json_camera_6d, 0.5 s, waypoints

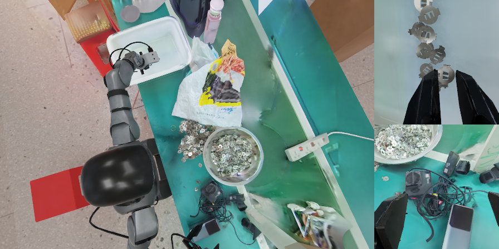R 75 390 603, 62 -41 68, 64 76 -13, 80. L -211 -310 911, 13 -18 98, 33 93 13, 16. Camera 875, 0 -18 -98
{"right": {"position": [0.075, 0.390, 0.603], "rotation": [0.457, -0.514, -0.726, 0.642, 0.756, -0.130], "gripper": 0.080}, "left": {"position": [-0.211, -0.310, 0.911], "rotation": [0.934, -0.310, -0.180, 0.335, 0.933, 0.129], "gripper": 0.016}}

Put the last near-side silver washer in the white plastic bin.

{"right": {"position": [0.075, 0.390, 0.602], "rotation": [0.457, -0.515, -0.726, 0.642, 0.755, -0.131], "gripper": 0.080}, "left": {"position": [-0.231, -0.324, 0.911], "rotation": [0.937, -0.311, -0.162, 0.339, 0.919, 0.202], "gripper": 0.038}}
